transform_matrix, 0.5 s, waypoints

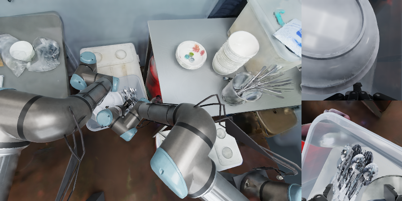R 561 67 -282, 36 -36 -86, -47 73 -50, 88. L 706 261 -289, -20 16 -97, -22 95 20, 0. Camera 259 88 701, 31 -18 -93, -22 -97 11
right matrix: -0.806 -0.472 0.356 0.561 -0.585 0.726 -0.361 0.067 -0.088 -0.500 -0.862 -0.282; gripper: 0.088
left matrix: -0.955 -0.222 -0.198 0.706 -0.254 0.954 0.159 0.261 0.154 0.202 -0.967 -0.289; gripper: 0.000

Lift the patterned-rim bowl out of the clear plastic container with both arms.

right matrix: -0.830 -0.393 0.394 0.564 -0.528 0.781 -0.333 0.081 -0.177 -0.485 -0.856 -0.237; gripper: 0.087
left matrix: -0.961 -0.158 -0.226 0.714 -0.193 0.971 0.139 0.259 0.198 0.177 -0.964 -0.250
